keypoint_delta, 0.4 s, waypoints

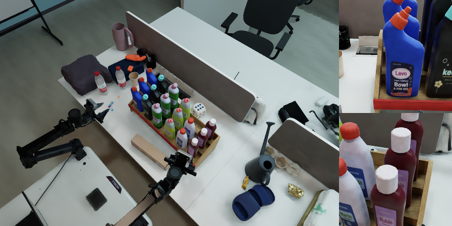R 91 1040 395, 46 30 84, 88 -1 -48, 57. L -380 1077 710, 69 17 70, 71 0 -70, 57. Camera 1364, 0 85 53, 100 -1 0

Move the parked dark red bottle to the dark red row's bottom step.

done
